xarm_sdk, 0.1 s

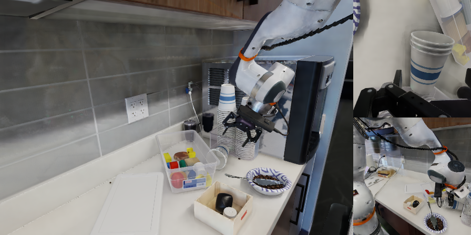R 494 -233 133, 44 15 -89, 81 36 46, 88. Camera 100 482 512, 67 -67 -32, -71 -70 -4
arm.set_servo_cartesian([494.2, -233.1, 133.2, 152.3, 2.0, 112.7])
arm.set_gripper_position(850)

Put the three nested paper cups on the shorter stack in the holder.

arm.set_servo_cartesian([509.9, -239.0, 120.1, 150.1, 2.3, 107.2])
